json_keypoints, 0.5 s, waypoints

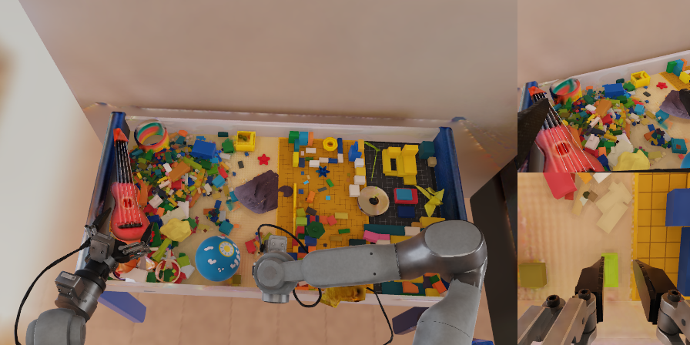R 370 8 43, 21 0 -98, 0 -100 -1, 27. L 423 332 300, 92 -25 -30, -27 -96 0, 100. Camera 68 43 1283, 44 1 -90, 5 -100 2
{"right": {"points": [344.4, 7.1, 160.5, 370.3, 31.1, 43.4, 370.1, -15.9, 43.2]}, "left": {"points": [312.5, 362.3, 335.5, 406.9, 273.7, 299.9, 439.1, 389.7, 300.2]}}

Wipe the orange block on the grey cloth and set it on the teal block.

{"right": {"points": [533.4, -63.1, 210.7, 557.8, -41.9, 92.4, 546.7, -91.8, 92.2]}}
